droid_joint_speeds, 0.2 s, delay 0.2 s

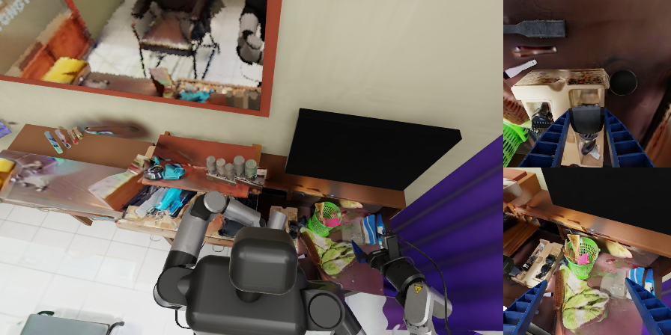R joints 62 -47 -69 -129 57 -57 45, 240 -422 343, 76 29 -59, 35 -94 -1, 102. L joints -94 15 -95 -94 -106 -64 -14, 271 -98 82, 9 -8 -99, 1 100 -8, 41. Camera -85 1 1368, 50 3 -86, 9 -100 2

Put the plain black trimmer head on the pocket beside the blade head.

[0.00, 0.00, 0.00, 0.00, 0.00, 0.00, 0.00, 0.00, 0.07, -0.06, -0.06, 0.10, -0.06, 0.06, 0.02, 1.00]
